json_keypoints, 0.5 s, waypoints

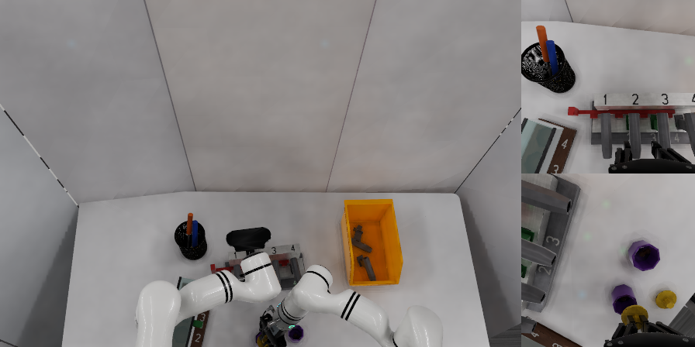R 277 37 78, -16 30 -94, -88 -47 0, 13. L 423 52 128, 26 1 -97, 8 -100 2, 29. Camera 56 58 1359, 48 -2 -88, -3 -100 0
{"right": {"points": [296.5, 0.7, 190.6, 291.8, 44.6, 77.8, 262.6, 29.0, 77.8]}, "left": {"points": [391.9, 51.2, 244.2, 424.9, 27.6, 128.6, 420.8, 76.4, 127.9]}}

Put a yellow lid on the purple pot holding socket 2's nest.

{"right": {"points": [301.5, 3.5, 185.0, 290.6, 44.2, 72.2, 273.2, 34.5, 72.2]}, "left": {"points": [392.4, 78.7, 238.7, 432.1, 59.8, 124.9, 428.4, 102.7, 124.7]}}
